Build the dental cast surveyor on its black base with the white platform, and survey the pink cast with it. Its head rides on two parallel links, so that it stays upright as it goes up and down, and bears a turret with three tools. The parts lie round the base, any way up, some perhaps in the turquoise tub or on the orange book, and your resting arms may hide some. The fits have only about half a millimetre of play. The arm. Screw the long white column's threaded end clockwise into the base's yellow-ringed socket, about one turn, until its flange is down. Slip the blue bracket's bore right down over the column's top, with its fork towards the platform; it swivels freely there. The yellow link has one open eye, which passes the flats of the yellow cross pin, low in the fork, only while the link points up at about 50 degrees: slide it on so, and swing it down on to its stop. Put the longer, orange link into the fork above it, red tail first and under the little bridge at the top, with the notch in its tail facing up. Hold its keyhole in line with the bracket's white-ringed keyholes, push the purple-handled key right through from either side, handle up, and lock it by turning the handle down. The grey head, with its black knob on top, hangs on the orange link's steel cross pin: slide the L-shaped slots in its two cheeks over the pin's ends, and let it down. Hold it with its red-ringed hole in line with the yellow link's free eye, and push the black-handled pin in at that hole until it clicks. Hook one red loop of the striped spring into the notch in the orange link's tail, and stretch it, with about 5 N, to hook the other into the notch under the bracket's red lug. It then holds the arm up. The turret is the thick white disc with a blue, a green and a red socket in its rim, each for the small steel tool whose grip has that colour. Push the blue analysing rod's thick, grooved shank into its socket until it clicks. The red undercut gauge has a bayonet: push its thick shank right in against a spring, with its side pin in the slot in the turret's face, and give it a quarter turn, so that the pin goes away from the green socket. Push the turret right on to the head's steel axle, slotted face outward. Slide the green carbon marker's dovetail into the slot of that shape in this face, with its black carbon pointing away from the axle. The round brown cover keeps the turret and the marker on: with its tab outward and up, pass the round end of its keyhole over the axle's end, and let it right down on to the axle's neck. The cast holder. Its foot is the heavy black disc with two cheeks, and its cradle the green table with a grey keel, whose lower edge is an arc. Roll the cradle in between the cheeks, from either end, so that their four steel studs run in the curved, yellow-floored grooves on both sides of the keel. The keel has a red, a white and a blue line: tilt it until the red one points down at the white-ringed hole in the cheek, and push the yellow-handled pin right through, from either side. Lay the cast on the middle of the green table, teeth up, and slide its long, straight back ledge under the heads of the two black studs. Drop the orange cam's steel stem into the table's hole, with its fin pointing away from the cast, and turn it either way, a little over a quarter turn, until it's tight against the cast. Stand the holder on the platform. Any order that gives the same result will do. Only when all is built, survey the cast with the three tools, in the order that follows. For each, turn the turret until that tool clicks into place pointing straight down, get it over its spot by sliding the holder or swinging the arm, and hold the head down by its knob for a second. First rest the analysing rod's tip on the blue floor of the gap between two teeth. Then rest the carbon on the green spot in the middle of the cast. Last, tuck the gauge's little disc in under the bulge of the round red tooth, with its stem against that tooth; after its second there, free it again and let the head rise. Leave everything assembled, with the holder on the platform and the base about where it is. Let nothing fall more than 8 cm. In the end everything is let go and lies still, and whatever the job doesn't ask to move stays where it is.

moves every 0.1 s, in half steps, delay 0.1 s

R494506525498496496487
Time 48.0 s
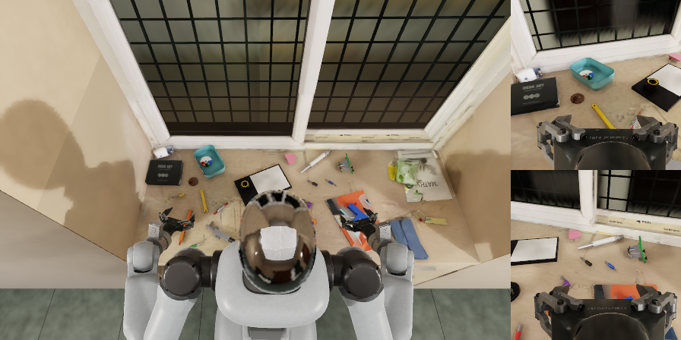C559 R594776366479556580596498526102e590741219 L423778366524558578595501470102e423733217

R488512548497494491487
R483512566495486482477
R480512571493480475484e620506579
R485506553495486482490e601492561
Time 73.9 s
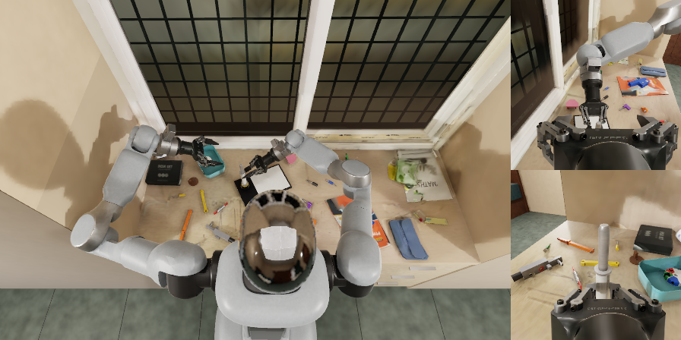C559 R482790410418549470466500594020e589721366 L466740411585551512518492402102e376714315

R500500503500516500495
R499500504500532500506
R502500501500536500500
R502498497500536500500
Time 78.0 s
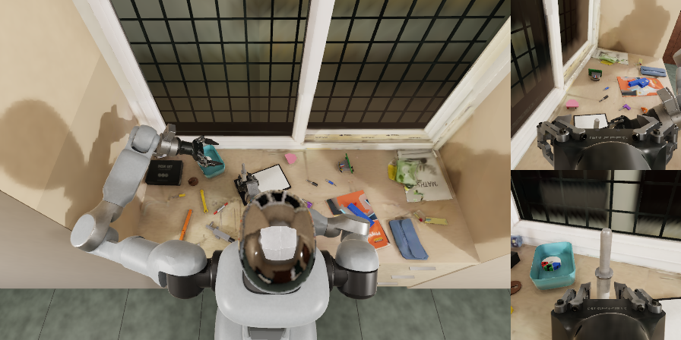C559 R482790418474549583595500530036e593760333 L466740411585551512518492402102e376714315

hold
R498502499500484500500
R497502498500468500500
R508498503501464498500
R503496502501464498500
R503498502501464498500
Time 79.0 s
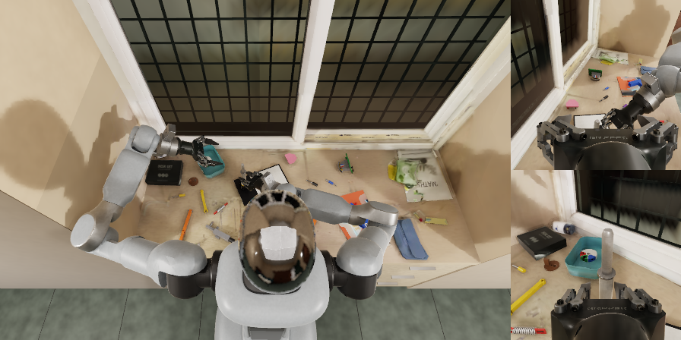C559 R479790415439549562571501570036e612745338 L466740411585551512518492402102e376714315

R507502507502466497500
R507502507502466497500
R505502506501464498500
R508504510501464498500
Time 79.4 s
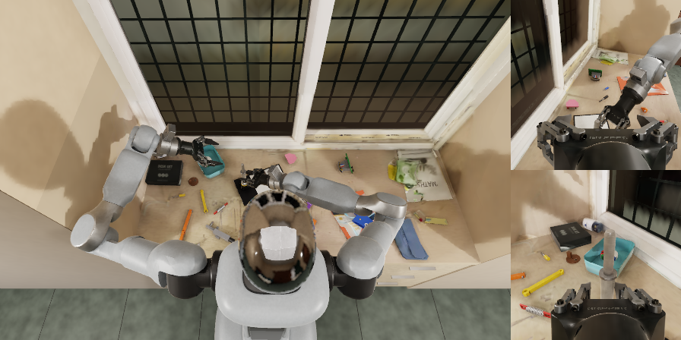C559 R479790413422549540546501589036e616735343 L466740411585551512518492402102e376714315

R508504510501466498500e487482525
R503502509501466498500e479488527
R498500506500464500500
R500498510500464500500
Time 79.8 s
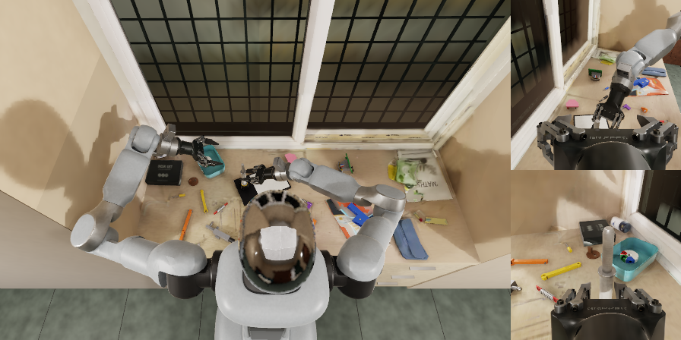C559 R480790412415549518520501598036e614730348 L466740411585551512518492402102e376714315

R501502508501466498500
R500504507501466498500
R498502506501464498500
R499502509501464498500
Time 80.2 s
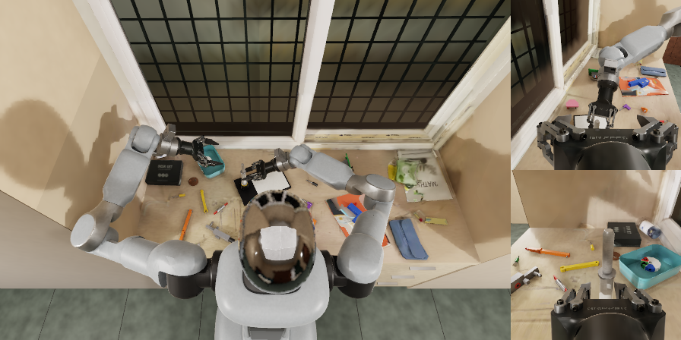C559 R481790410413549494493500600036e605727356 L466740411585551512518492402102e376714315

R500502510501464498500e418500538
R500504510501482498495e447504519
R495500514500498500495
R499502504500500500491
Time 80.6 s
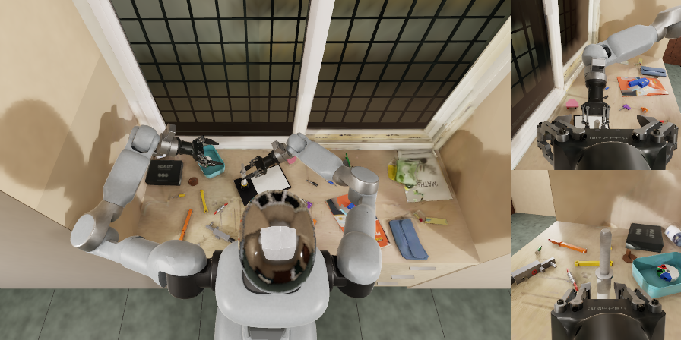C559 R481790411416549477474500597034e594726362 L466740411585551512518492402102e376714315

R497500500500500500491
R496498499500500500491
R496498499500500500491
R496498499500500500491
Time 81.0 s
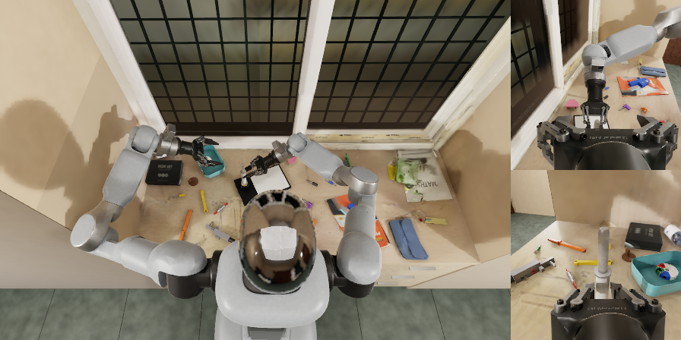C559 R482790411416549477474500597023e594726362 L466740411585551512518492402102e376714315

R496500499500500500491
R496500499500500500491
R496500499500500500495
R496498499500500500495
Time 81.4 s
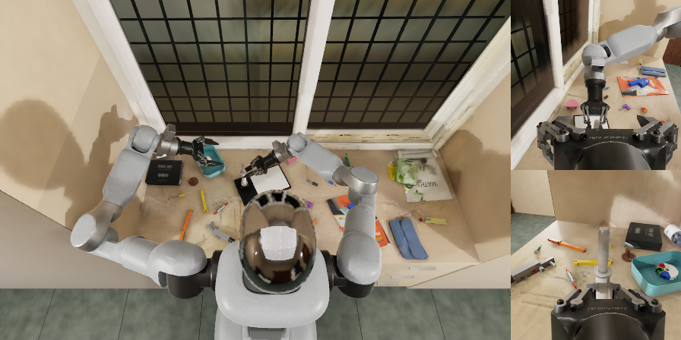C559 R482790411416549477474500597020e594726362 L466740411585551512518492402102e376714315

R496500502500516500495
R496500502500530500506
R500498500499536502500
R500498500499536502500
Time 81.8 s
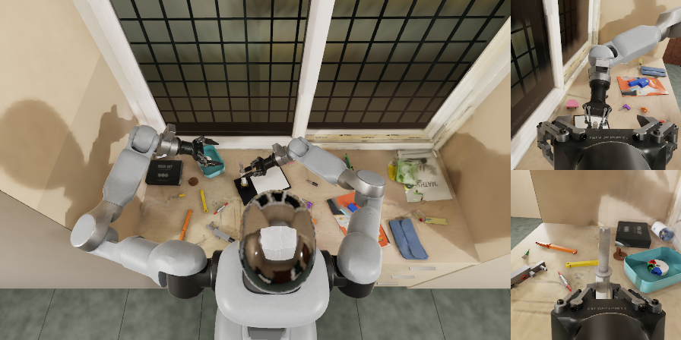C559 R480790412414550487485500599020e599727359 L466740411585551512518492402102e376714315

R500498500502536501500
R502498501502536501500
R502498501500536500500e537536450
R502498501500536500500e530540450
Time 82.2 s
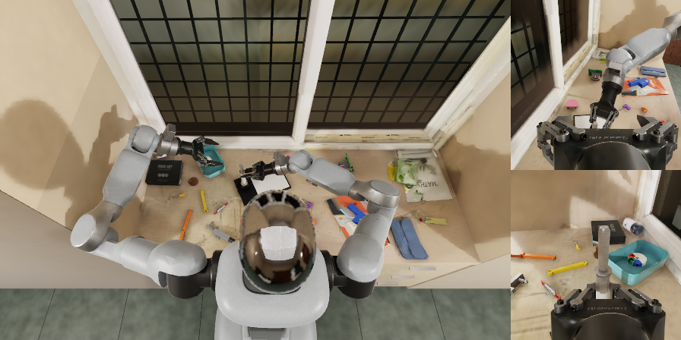C559 R480790413414549512514500599020e611731350 L466740411585551512518492402102e376714315

R502498501502538501500
R503498502500538500500
R503498502499536502500
R503498502500536500500
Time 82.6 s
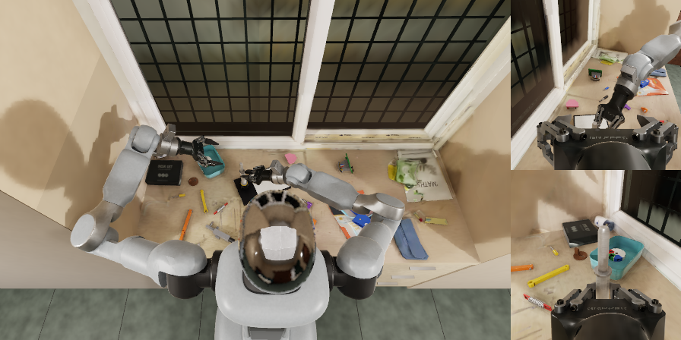C559 R479790415420550535540500591020e615739341 L466740411585551512518492402102e376714315

R503498502500536500500
R502498501502536501500
R502498501502536501500
R502498501500536500500
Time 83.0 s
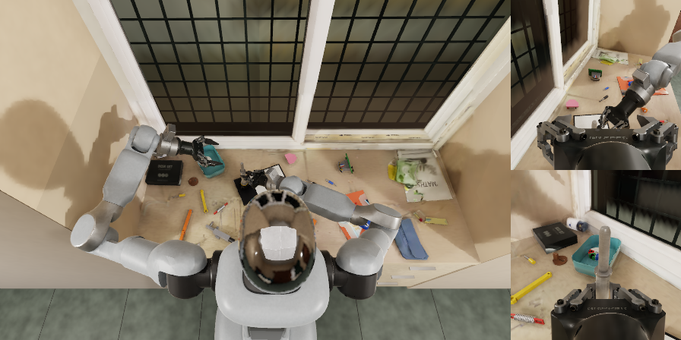C559 R480791416431549552560500580021e614746335 L466740411585551512518492402102e376714315

R500498503499536502500
R500498503499536502500
R500498503500538500500
R502500501500538500500e445536491
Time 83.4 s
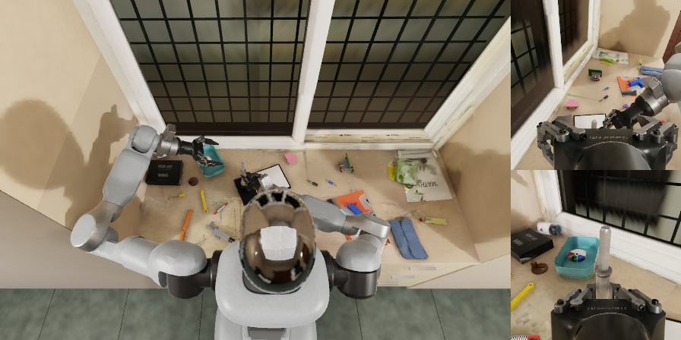C559 R481791417449550570581500558021e605756330 L466740411585551512518492402102e376714315

R502500501500536500500e442532496
R502498504500536500500
R502500504502538501500
R502500504502538501500
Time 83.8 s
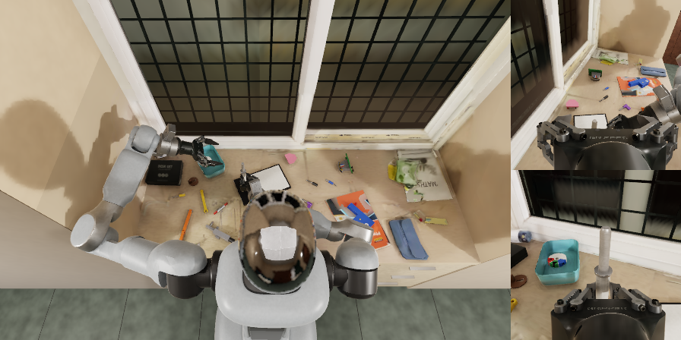C559 R481791418470550581594500535021e593764327 L466740411585551512518492402102e376714315

R500500503499522502500e458512500
R499500502499506502500e490498508
R502498504
hold
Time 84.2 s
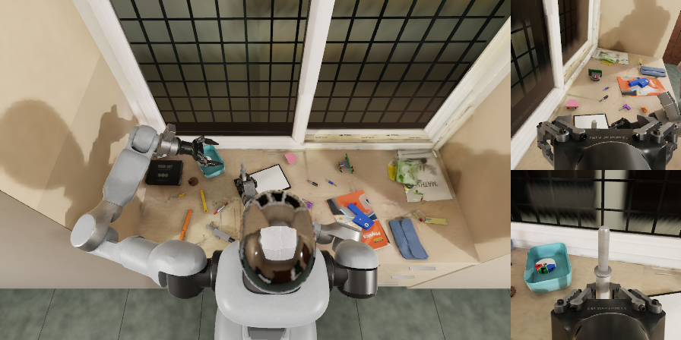C559 R481791419480550585597501522020e584767326 L466740411585551512518492402102e376714315

hold
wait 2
R502498501501500498517
R502498501500500500517
R500502500500500500512
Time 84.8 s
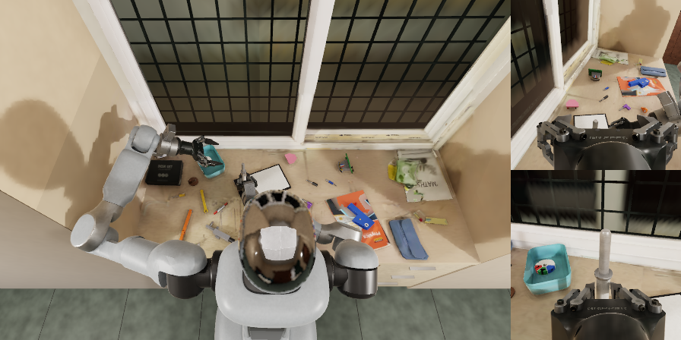C559 R482790419480549585597500523028e585767327 L466740411585551512518492402102e376714315

hold
R500502497
R498502496
R498502496
R495502497498484499500
R493502495498468499500
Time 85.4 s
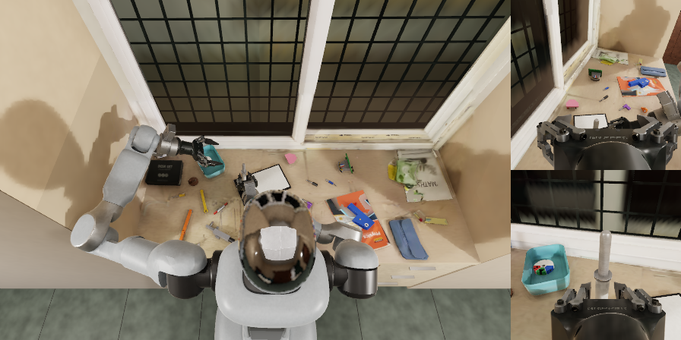C559 R482790419481549585598500522036e585767327 L466740411585551512518492402102e376714315

R503500500500466500500
R501500498500464500500
R500500497500464500500e571446528
R504498498501466498500
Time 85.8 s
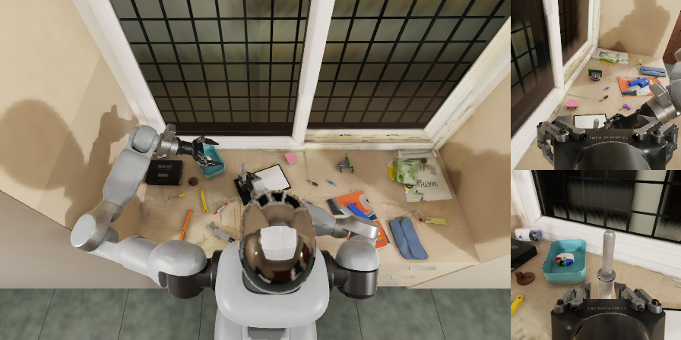C559 R480791418457549576588501548036e600758331 L466740411585551512518492402102e376714315

R500498497501464498500
R501500498501464498500
R506504502501464498500
R506506502500466497500
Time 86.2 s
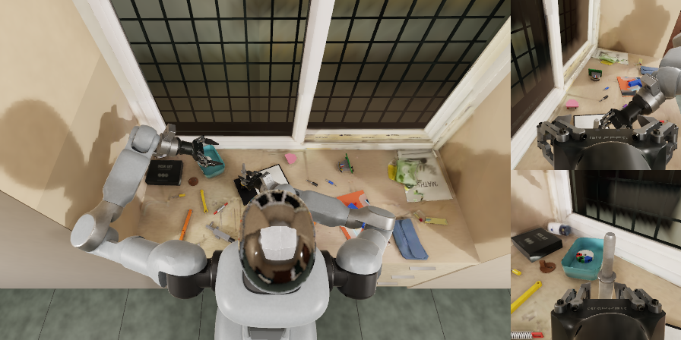C559 R479790416438549562571501570036e611748336 L466740411585551512518492402102e376714315

R505506503500466497500
R502502501500464500500
R505504503501466498500
R507506505501466498500
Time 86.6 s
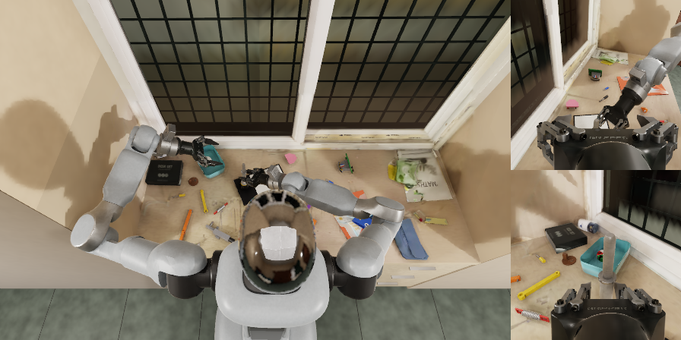C559 R479790415424549543550501587036e615739340 L466740411585551512518492402102e376714315

R503506502500466497500
R505508506500466497500
R498502503500466500500
R500506503500466500500
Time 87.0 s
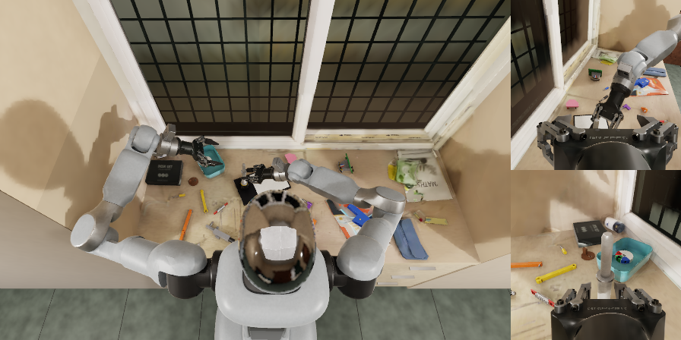C559 R480790413416549522525500597036e614732347 L466740411585551512518492402102e376714315

R499506502501466498500
R500506503501466498500e453494536
R498504503500464500500e446498535
R497502505498466499500
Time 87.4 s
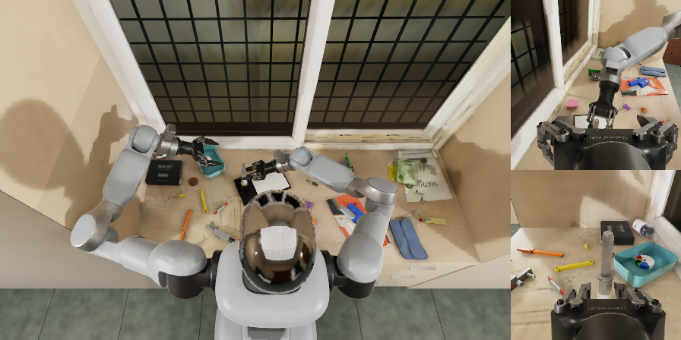C559 R480790412413549502502500600036e608729353 L466740411585551512518492402102e376714315

R497502508498466499500
R499504504500466500500
R500508507501482498495
R497506508501498498495
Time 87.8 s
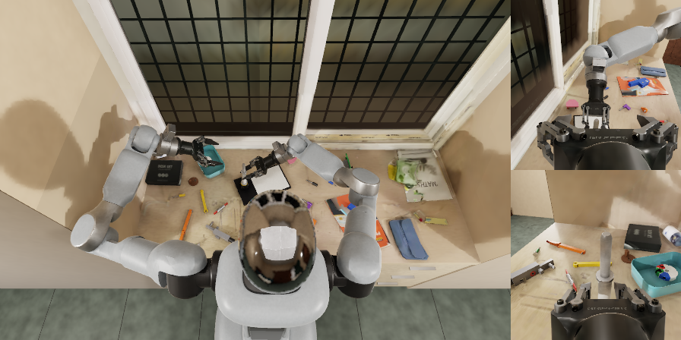C559 R481790411415548478475500597036e595727361 L466740411585551512518491402102e376714315

R498504499498500499491
R496502495498500499491
R498502496500500500491
R495500497499498502491
